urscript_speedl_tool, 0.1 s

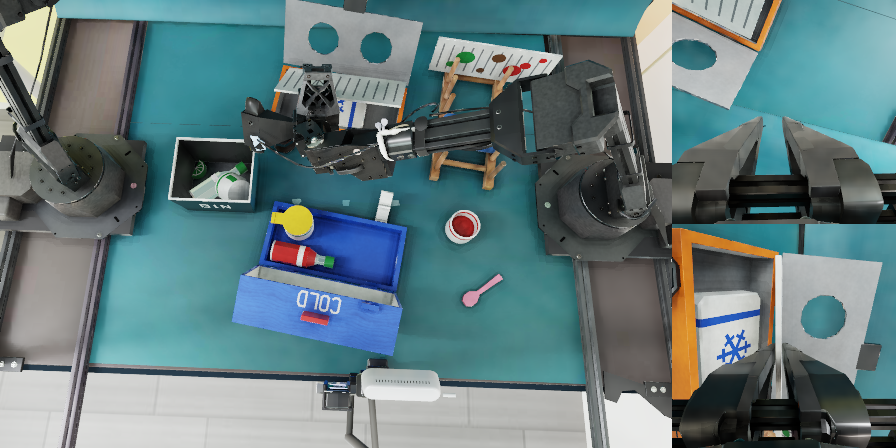R -28 727 444, -8 55 83, 3 -83 56, 4. L -131 604 580, 6 98 -20, -97 1 -23, 15. Camera 836, 1 96 26, 100 -1 0

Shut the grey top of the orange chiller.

speedl(in_tool([0.012, -0.013, 0.018, -0.01, 0.01, 0.02]), a=5) # right
rq_move(255) # right
speedl(in_tool([0.000, 0.000, 0.000, 0.00, 0.00, 0.00]), a=5) # left
rq_move(197) # left
